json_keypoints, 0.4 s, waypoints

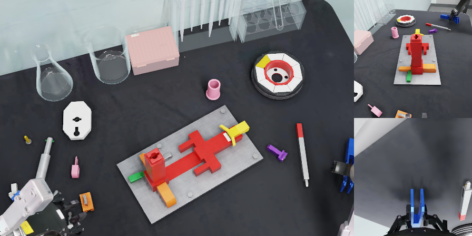R 384 -363 32, 35 -19 -92, 48 88 -1, 18. L 406 217 103, 32 -71 -62, -93 -38 -5, 21. Camera 93 86 1089, 42 -10 -90, -23 -97 0
{"right": {"points": [341.8, -339.5, 142.0, 374.6, -379.6, 32.1, 392.8, -345.8, 31.9]}, "left": {"points": [367.0, 302.8, 178.3, 386.4, 209.5, 102.4, 424.7, 225.1, 104.3]}}

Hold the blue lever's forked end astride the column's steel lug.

{"right": {"points": [339.8, -338.9, 134.0, 377.0, -371.1, 24.1, 386.5, -353.5, 24.0]}, "left": {"points": [366.2, 302.6, 178.0, 385.7, 209.6, 101.9, 423.3, 224.7, 103.9]}}
